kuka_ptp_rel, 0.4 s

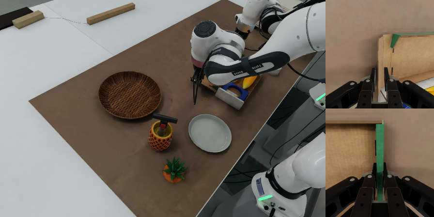R joints 16 21 8 -115 -15 131 31, 545 -149 17, 1 -11 -99, 9 -99 11, 10. L joints -19 5 9 -131 -35 133 12, 517 254 76, 1 -39 -92, 9 -91 39, 18. Camera 237 973 761, 33 -52 -79, -74 -66 13

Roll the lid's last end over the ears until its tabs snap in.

R: GRIP(0.0)
L: PTP_REL {A1 2.96, A2 3.94, A3 0.78, A4 -1.80, A5 -11.16, A6 -2.03, A7 13.84}
L: GRIP(19.3)
